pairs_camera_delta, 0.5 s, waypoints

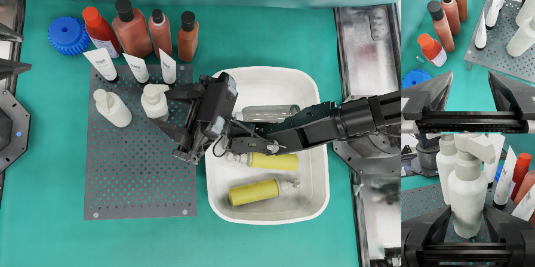R -75 -45 504, -92 -26 29, 32 -93 18, 41. L -290 -129 431, 65 -13 75, 36 92 -16, 46. Camera 691, 5 -18 -98

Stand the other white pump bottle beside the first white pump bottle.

R: position x=-1 y=+4 z=+24 rotation rx=+0.0 ry=+1.4 rz=-0.1 grip=-41 | L: position x=-1 y=-1 z=+0 rotation rx=+0.1 ry=+0.0 rz=+0.0 grip=+1
